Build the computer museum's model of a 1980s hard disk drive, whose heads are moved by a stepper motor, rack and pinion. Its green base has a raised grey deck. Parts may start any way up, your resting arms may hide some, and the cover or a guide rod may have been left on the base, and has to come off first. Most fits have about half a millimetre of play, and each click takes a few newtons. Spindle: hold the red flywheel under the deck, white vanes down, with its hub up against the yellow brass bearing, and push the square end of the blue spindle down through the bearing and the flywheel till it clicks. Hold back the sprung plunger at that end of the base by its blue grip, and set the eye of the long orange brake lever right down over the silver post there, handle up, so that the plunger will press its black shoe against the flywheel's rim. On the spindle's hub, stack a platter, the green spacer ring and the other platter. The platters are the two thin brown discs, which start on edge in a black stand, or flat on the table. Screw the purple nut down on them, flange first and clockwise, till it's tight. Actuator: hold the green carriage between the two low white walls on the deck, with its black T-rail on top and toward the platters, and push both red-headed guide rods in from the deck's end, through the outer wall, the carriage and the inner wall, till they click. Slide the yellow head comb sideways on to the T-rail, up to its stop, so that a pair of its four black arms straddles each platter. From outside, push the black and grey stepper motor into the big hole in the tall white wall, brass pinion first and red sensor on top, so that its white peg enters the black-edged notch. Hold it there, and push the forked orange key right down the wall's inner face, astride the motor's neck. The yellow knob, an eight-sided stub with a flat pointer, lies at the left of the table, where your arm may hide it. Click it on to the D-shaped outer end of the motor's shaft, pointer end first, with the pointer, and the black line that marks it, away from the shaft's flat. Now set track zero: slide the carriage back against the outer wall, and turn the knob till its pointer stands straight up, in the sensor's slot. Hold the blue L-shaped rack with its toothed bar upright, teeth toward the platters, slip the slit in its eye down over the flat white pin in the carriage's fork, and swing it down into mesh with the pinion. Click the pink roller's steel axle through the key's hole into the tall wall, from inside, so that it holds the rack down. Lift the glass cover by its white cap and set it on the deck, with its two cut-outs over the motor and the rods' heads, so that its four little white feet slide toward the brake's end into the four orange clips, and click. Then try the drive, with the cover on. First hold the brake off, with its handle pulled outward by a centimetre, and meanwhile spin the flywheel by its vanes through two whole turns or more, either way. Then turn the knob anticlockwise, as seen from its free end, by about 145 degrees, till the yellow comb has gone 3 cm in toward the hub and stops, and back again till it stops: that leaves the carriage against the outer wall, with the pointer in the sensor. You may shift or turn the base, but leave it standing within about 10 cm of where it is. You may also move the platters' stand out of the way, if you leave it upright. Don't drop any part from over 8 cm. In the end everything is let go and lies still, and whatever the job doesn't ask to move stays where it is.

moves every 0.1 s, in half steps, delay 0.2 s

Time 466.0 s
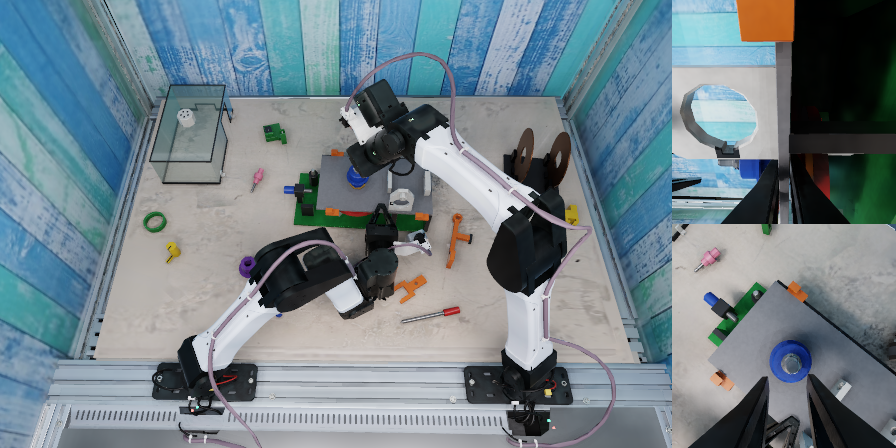C560 R507694398469585542581501558027 L521718385507499600501600501007

hold
L505502490500502502494
L509504478500504502494
L509504474
L506504470500508502494
L502504466500508502494
L500504460500510502494
L498504456500510502494
L498504452500510502494
L497504450498510502494
L499504446498510502494
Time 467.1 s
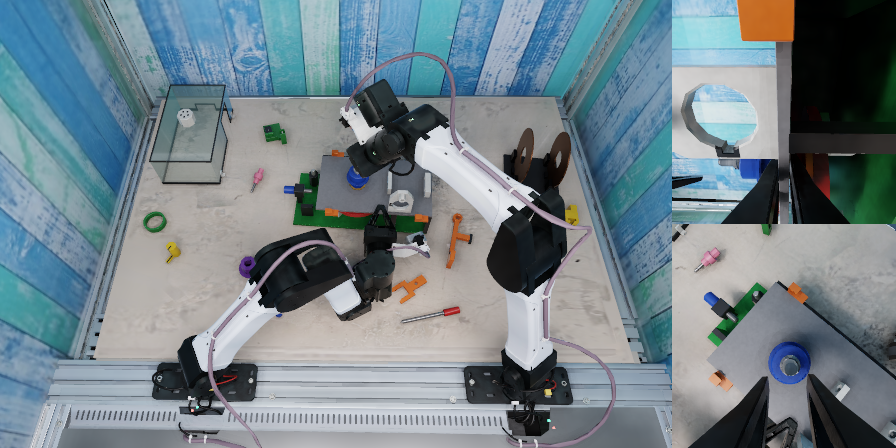C560 R507694398469585542581501558027 L520718384510498599501600502007

L499502444498510502494
L499502444498508502494
L499504442498508502494
L499504442498508502494
L497504440498508502494
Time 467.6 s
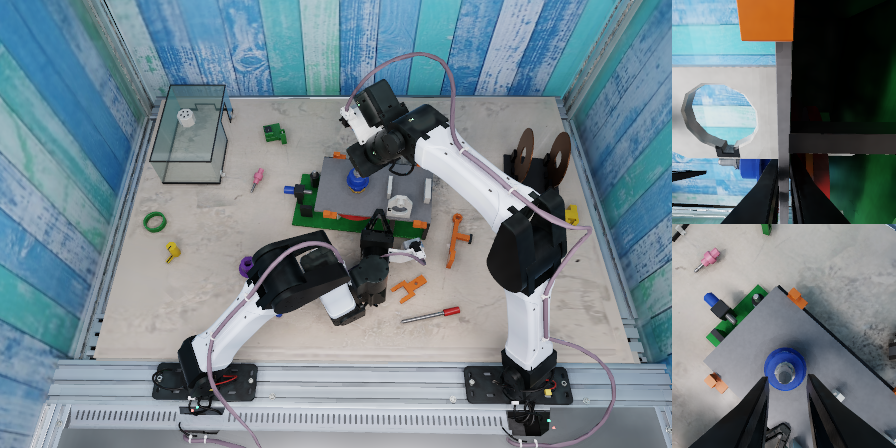C560 R507694398469585542581501558027 L519718381514498599501600502007

L499502438498508502494
L499502438498508502494
L499502438498508502494
L499504446498506504494
L500504452498504504494
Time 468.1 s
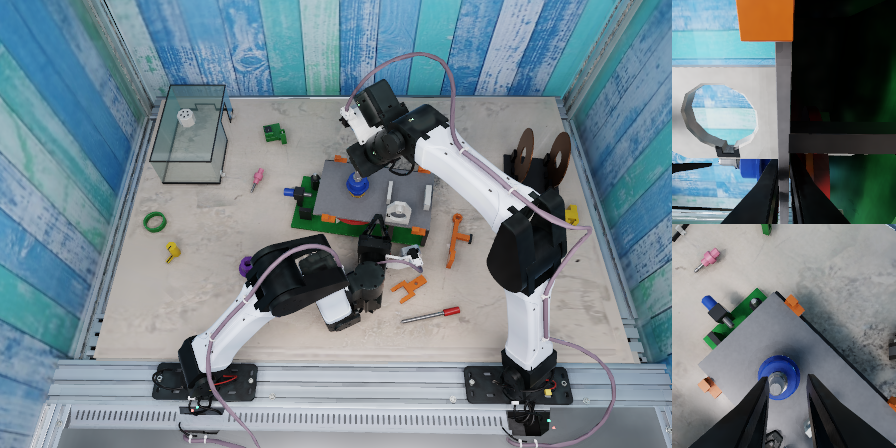C560 R507694398469585542581501558027 L519718378518498598501600502007

L498502462
L494504468498500504494
L494504468
L491502474498498502494
L487500477498496502494
L487500477
L487500477
L487500477
L487500477
L487500477
L487500477
L487500477
L487500477
L487500477
L477502483498488502494
L467504486498482502494
L460506490498478502494
L454508494498474502494
L454510490498474502494
L453510486498474502494
L451510481498474502494
L449510477498472504494
L447510473498474504494
L448510469498474506494
L448510469498474506494
L449508471498474504494
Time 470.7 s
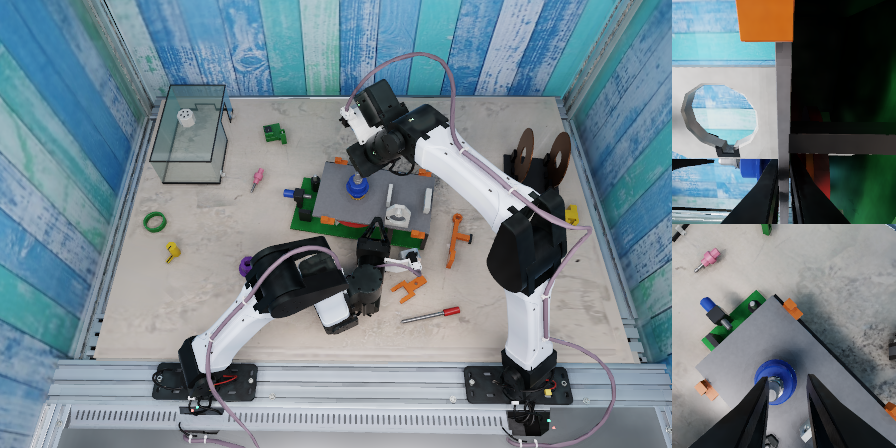C560 R507694398469585542581501558027 L518718376518498598501600502007

L461506474498480504494
L469504476498484502494
L475502477498488502494
L479504475498492502494
L483504475500494502494
L487502477500496500494
L493500480500498500494
L493500480
L491500480
L493500480
L493500480
L493500480
L493500480
L493500480
L493500480
L479504483500490500494
L465508486498482502494
L459510488498478502494
L452512490498474504494
L453512486498474504494
L453512484498474504494
L451512479498474504494
L449512477496474506494
L449512473496474506494
L450512469496474508494
L449512471496474508494
L451510471498474506494
L461506474498480504494
